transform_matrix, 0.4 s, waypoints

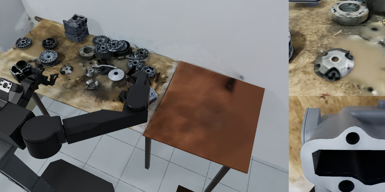R 521 -326 91, -3 -1 -100, 92 -40 -2, 28. L 449 239 122, 94 2 -33, 1 -100 -3, 99. Camera -202 -692 1189, 55 25 -80, 42 -91 0
right matrix: 0.402 0.915 -0.028 0.521 0.915 -0.403 -0.011 -0.326 -0.021 -0.022 -1.000 0.091; gripper: 0.028
left matrix: 0.330 0.008 0.944 0.449 -0.023 -1.000 0.017 0.239 0.944 -0.028 -0.330 0.122; gripper: 0.099

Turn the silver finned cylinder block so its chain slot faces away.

right matrix: 0.415 0.910 0.000 0.528 0.910 -0.415 -0.001 -0.326 -0.001 0.001 -1.000 0.103; gripper: 0.000
